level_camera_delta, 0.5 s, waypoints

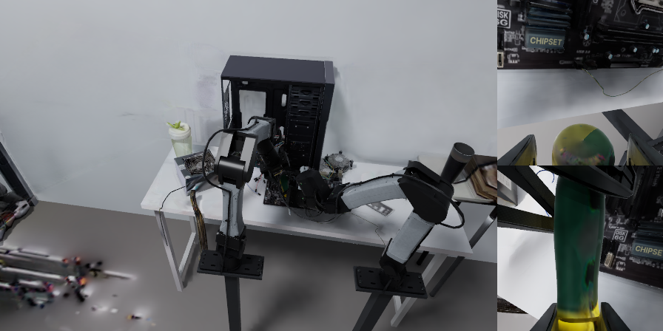R 135 859 794, -46 58 67, 87 44 22, 23. L 125 843 861, 47 88 -13, 88 -46 8, 52. Camera 979, 0 67 74, 100 0 0

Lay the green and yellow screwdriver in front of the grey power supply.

R500501500500500500477 L499500500500500500448
